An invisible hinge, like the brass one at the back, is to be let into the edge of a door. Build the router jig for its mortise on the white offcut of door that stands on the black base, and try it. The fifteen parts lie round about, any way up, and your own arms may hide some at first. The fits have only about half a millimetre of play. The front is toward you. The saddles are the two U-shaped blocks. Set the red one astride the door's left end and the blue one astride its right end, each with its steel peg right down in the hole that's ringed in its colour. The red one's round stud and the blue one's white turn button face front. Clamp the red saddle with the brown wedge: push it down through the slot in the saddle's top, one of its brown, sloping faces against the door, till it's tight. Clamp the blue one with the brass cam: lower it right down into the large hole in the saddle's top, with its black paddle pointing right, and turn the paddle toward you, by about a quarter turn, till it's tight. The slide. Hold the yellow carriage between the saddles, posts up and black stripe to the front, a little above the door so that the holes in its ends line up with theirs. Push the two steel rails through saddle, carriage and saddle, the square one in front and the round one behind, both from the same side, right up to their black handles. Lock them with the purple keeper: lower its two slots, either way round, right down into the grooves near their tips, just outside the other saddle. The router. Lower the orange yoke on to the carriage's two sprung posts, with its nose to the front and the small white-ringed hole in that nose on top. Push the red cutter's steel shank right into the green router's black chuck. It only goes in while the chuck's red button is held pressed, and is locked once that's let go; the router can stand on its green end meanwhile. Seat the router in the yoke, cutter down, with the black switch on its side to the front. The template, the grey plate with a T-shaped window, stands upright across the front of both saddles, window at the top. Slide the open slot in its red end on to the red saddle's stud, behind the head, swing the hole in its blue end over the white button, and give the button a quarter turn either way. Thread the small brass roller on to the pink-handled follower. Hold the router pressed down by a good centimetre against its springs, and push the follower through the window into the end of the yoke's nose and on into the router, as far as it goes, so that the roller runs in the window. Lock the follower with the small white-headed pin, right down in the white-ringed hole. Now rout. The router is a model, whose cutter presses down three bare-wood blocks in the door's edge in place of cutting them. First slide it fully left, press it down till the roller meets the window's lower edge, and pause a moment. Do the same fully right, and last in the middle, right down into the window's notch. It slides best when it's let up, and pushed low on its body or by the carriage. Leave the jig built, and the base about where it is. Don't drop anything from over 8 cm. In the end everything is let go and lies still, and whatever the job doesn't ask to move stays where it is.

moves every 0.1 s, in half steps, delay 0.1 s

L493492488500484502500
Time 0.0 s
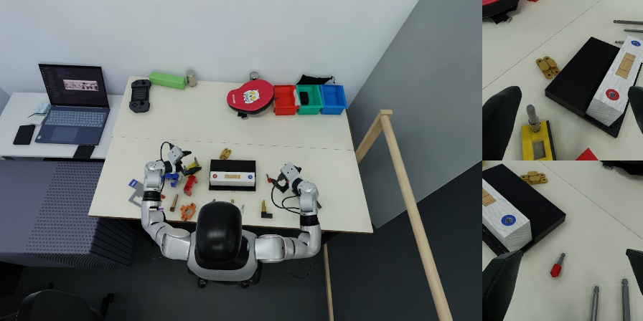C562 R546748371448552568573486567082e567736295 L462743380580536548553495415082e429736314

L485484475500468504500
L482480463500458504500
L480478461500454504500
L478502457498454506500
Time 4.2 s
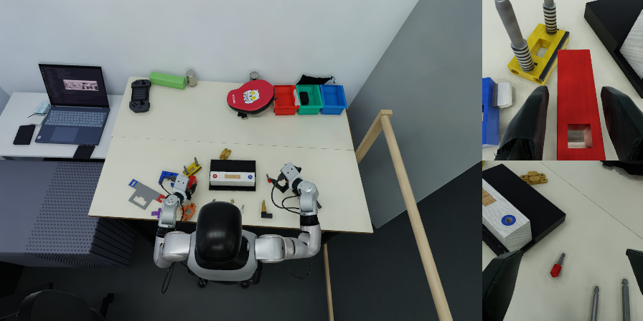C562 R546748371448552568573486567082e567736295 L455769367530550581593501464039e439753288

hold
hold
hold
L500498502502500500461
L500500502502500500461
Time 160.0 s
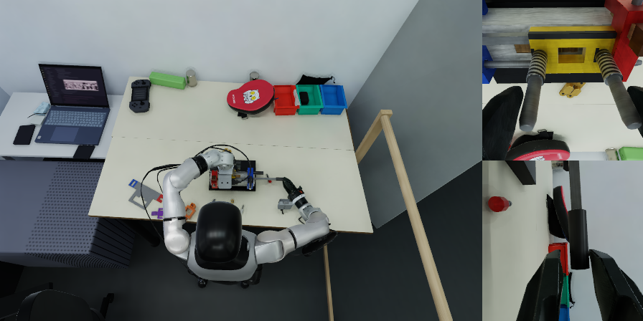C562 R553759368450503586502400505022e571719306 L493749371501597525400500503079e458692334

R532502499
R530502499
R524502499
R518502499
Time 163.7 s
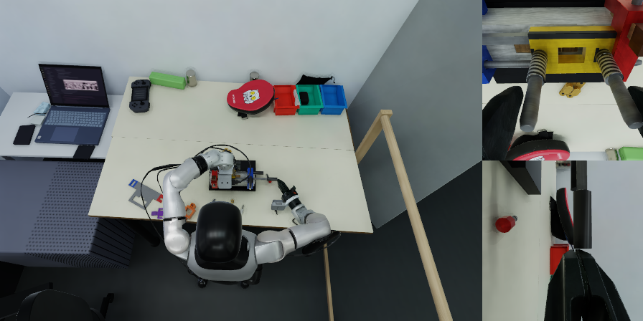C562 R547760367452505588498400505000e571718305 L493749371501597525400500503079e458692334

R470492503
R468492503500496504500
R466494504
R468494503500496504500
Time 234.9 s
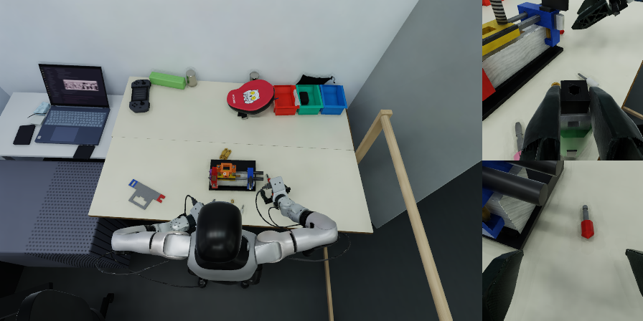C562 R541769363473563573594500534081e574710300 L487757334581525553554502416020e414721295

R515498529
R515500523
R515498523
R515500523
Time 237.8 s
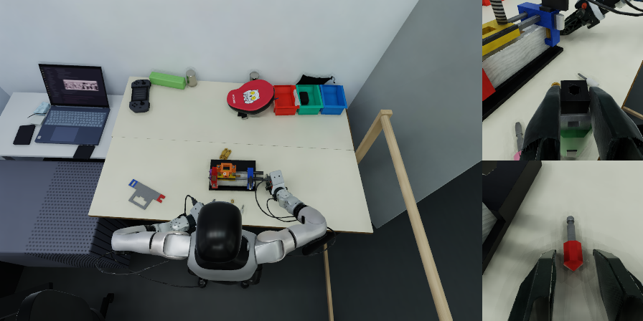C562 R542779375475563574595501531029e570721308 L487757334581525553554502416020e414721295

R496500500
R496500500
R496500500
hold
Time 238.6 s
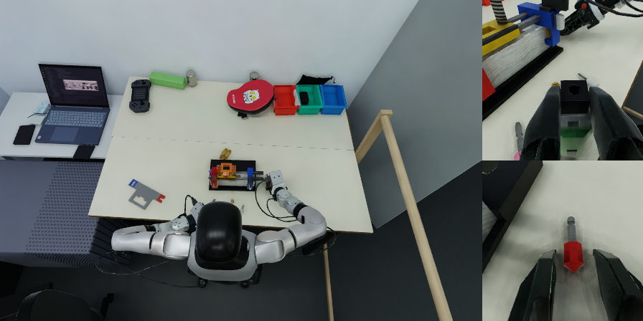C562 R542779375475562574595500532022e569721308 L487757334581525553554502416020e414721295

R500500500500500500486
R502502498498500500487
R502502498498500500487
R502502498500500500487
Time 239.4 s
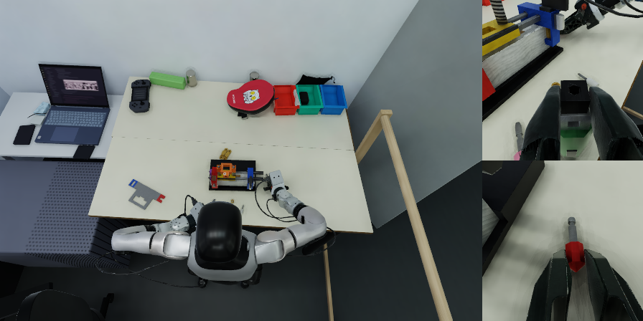C562 R542779375474562574595500532014e570720308 L487757334581525553554502416020e414721295

R502476500
R502452498
R498416496
R494394494500496502490
R486392495510482500490
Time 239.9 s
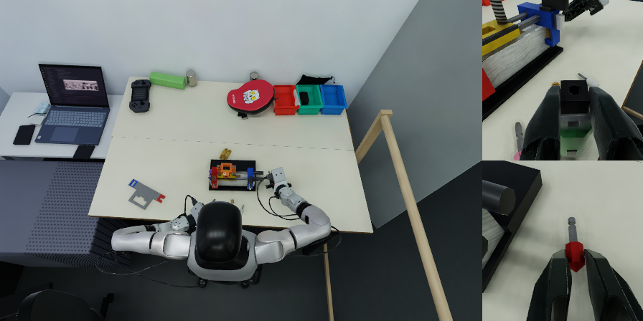C562 R544769375476561575594498533014e572714306 L487757334581525553554502416020e414721295

R476400493516470497490
R472410495522462495490
R474412499526458493490
R474416497528458491490
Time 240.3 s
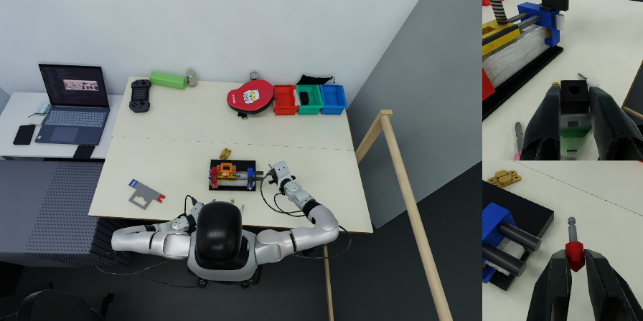C562 R542752375465555576588492546014e574704301 L487757334581525553554502416020e414721295

R476414495530460491490
R476416491530460491490
R475418489528460491490
R475418487528460491490
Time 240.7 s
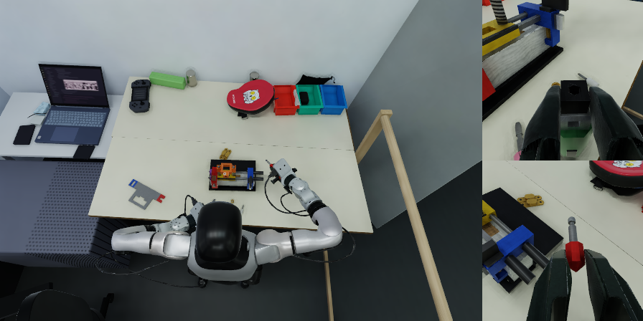C562 R538738373449546573574479564014e574700297 L487757334581525553554502416020e414721295

R477420483530460491490
R479424481530460489490
R477428479530460489490
R477430477530462489490
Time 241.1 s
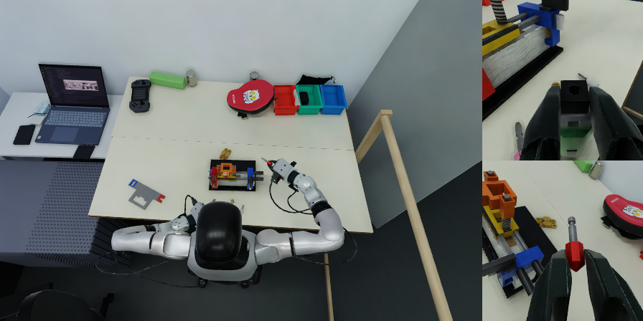C562 R534725370434538565555464576014e574697294 L487757334581525553554502416020e414721295

R479434475530464489490
R479438473529464487490
R477440473529462487490
R477444471529464487490
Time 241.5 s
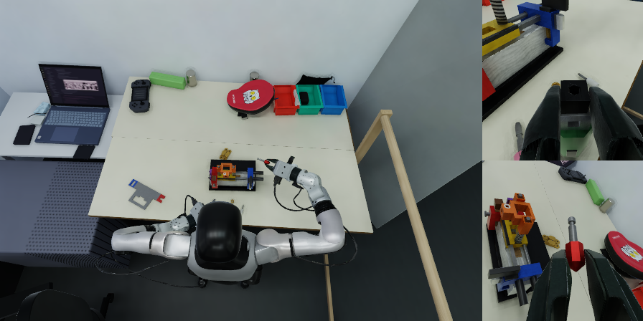C562 R529715365423534554533448579014e574695293 L487757334581525553554502416020e414721295

R477448469528464489490
R473454467528464489490
R473458467529464487490
R471464467529464487490
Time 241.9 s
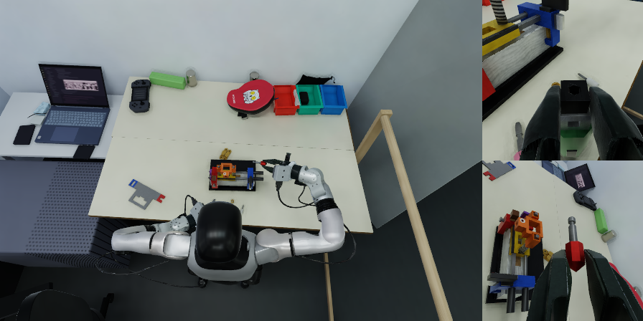C562 R525707359415533541510434574014e573695294 L487757334581525553554502416020e414721295

R472468465529464487490
R470474465527464487490
R470478465527464485490
R469482467529466485490
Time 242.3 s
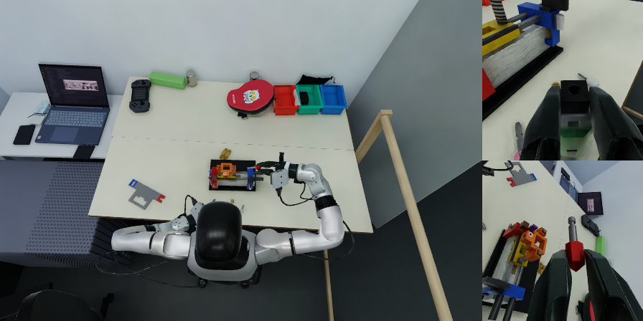C562 R519702352411536527487423562014e573696296 L487757334581525553554502416020e414721295

R469486467529466485490
R469492467529466485490e499516524
R466496465529466485490e497518528
R466498465529466485490
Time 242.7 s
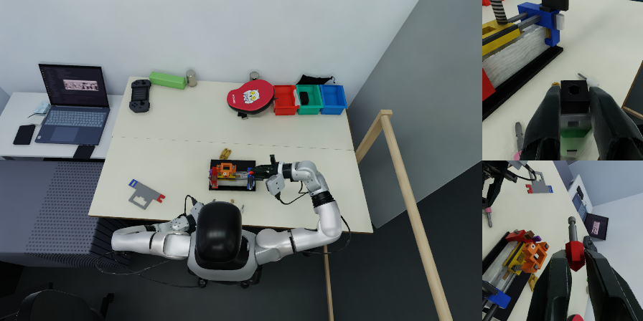C562 R513702346410542514467416544014e573697300 L487757334581525553554502416020e414721295

R464496466531466485490
R465506470531466485490
R465514470529468485490
R465520472529468483490
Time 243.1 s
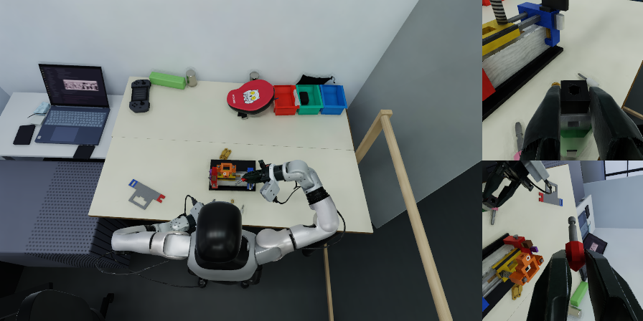C562 R508702341413549505454414523014e572699305 L487757334581525553554502416020e414721295

R463524474529470483490
R463528476531470483490
R463530478531470483490
R463532480531470483490
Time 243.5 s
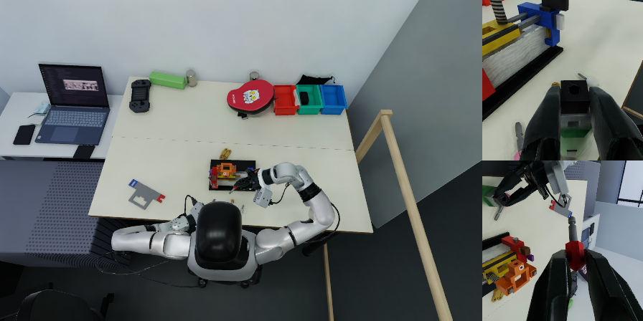C562 R501708335420560498441420494014e569700311 L487757334581525553554502416020e414721295

R463534482531470483490
R463540484531470483490
R463542486531472483490
R465546490531472483490
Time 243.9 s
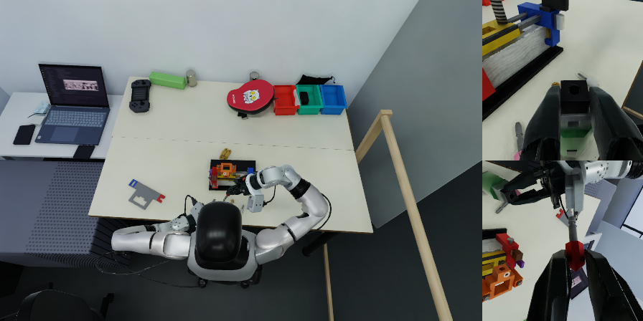C562 R495715331428569496436431467014e565702318 L487757334581525553554502416020e414721295

R468548491533474483490
R470552495533474483490
R470554497533474481490
R472556501533474481490
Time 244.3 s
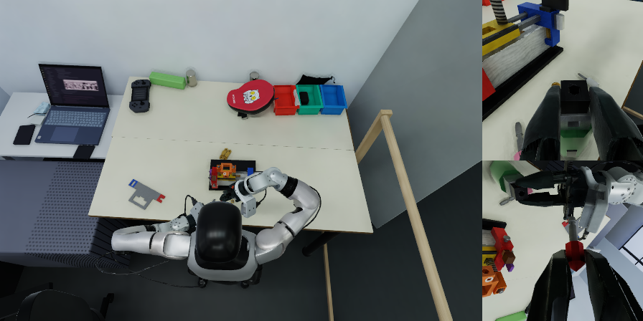C562 R489724329436577499437447443014e559704324 L487757334581525553554502416020e414721295

R476556505535476480490
R480558509537476480490
R482558511537476482490
R490540506524484489490
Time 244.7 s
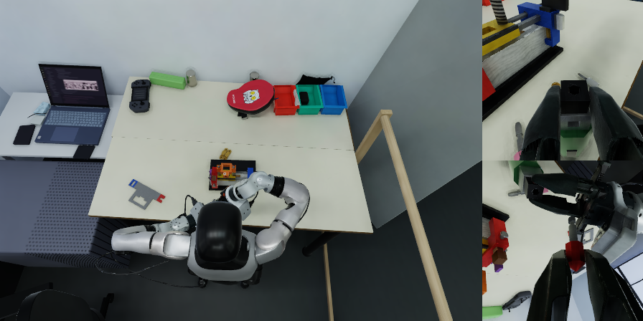C562 R485734330445583507443468425014e553708329 L487757334581525553554502416020e414721295

R494534508522488489490
R494534508522486489490
R494536506522484489490
R496524504514490491490
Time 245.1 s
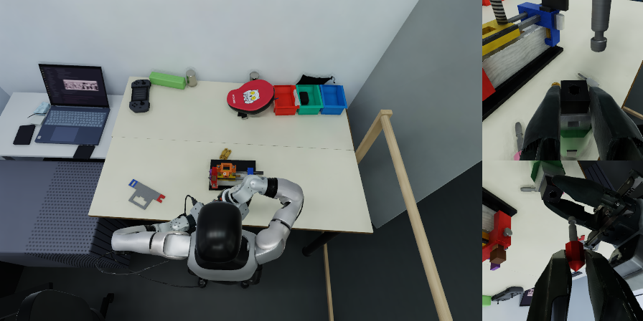C562 R484741332450585514448483416014e549711331 L487757334581525553554502416020e414721295

R498518504510494494490
R498518502508494496490
R498518502508492498490
R496518500508492498490
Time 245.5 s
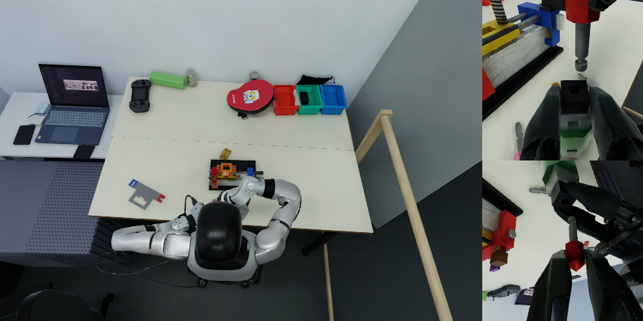C562 R484744333452586518450490414014e548712331 L487757334581525553554502416020e414721295

R496516500508494496490
R496516498508492496490
R496514498506494498490
R496510496
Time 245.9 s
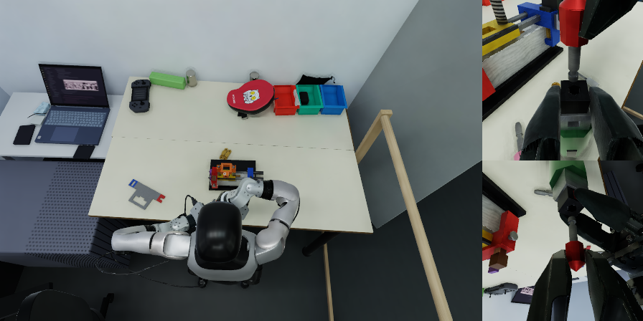C562 R484747334454586521453496412014e547714331 L487757334581525553554502416020e414721295

R496504494
R496502494
R496500494
R496500494
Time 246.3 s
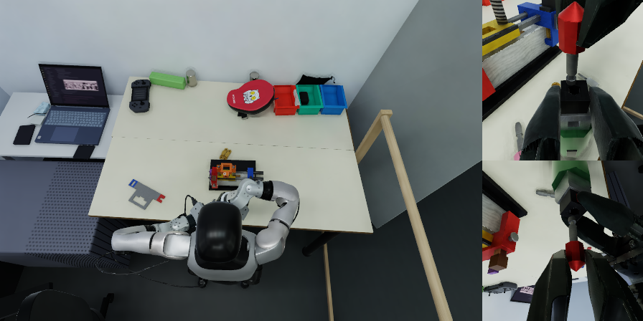C562 R484748334454586522453498412014e547715331 L487757334581525553554502416020e414721295

R496500494
R498500496
hold
hold
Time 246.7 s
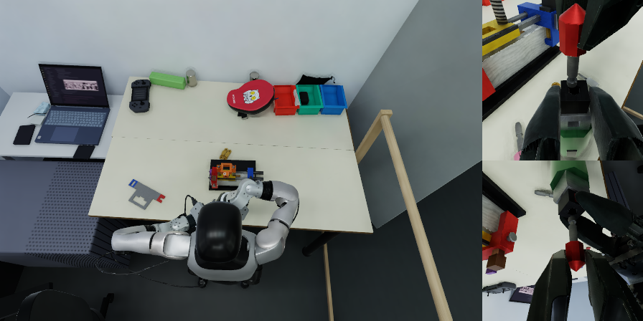C562 R484748333454586522454498411014e547716331 L487757334581525553554502416020e414721295

R500502496
R502504496
R502504496
R502504500
R502504502
R502502504
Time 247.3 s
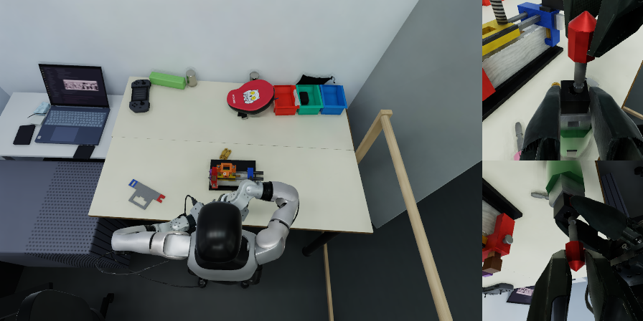C562 R484749332453586521455497411014e547716331 L487757334581525553554502416020e414721295

hold
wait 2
R502500504504502502490
R502502506
hold
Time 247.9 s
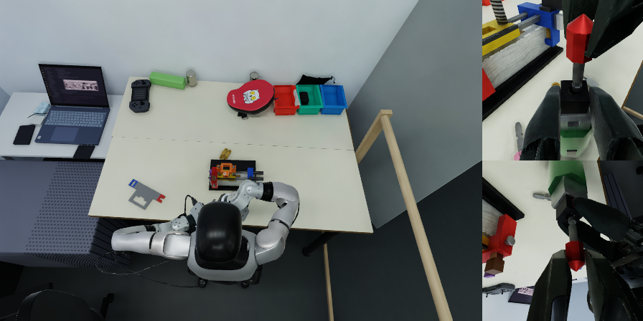C562 R484749333453586522454498411014e547717331 L487757334581525553554502416020e414721295

hold
hold
hold
hold
R500498498
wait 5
R498500498500502500490
R500502496
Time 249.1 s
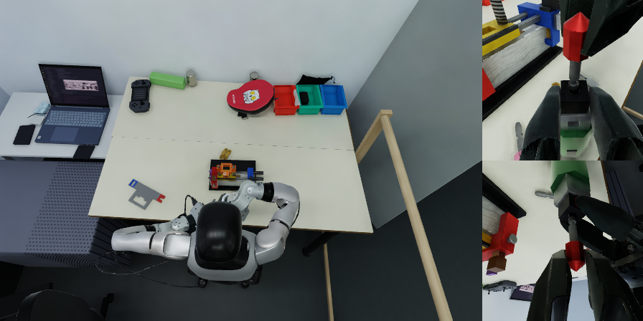C562 R484749333453585523454499411014e548717331 L487757334581525553554502416020e414721295

R500504496
R500506494
R500506496
R500508498
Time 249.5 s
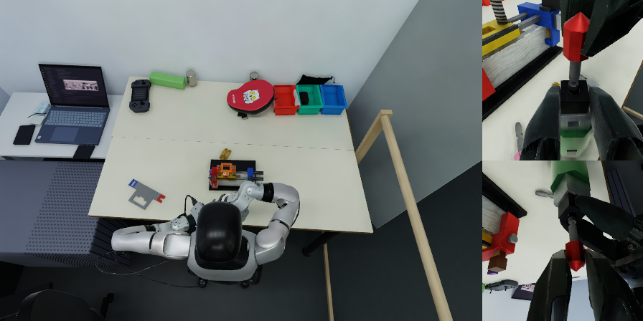C562 R484749333453585524453499412014e548717330 L487757334581525553554502416020e414721295

R500508498
R498510498
R498512500
R500514500
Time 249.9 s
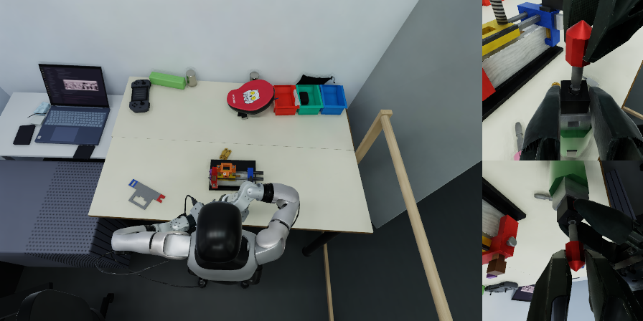C562 R484750333453585524453498412014e548718330 L487757334581525553554502416020e414721295

R500516498
R500518498
R500516498
R500512498
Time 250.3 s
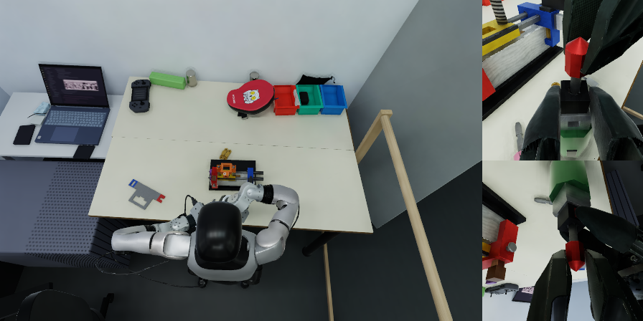C562 R484752333453585524452498412014e548720330 L487757334581525553554502416020e414721295

R500508498
R500506498
R500504498
R500504498
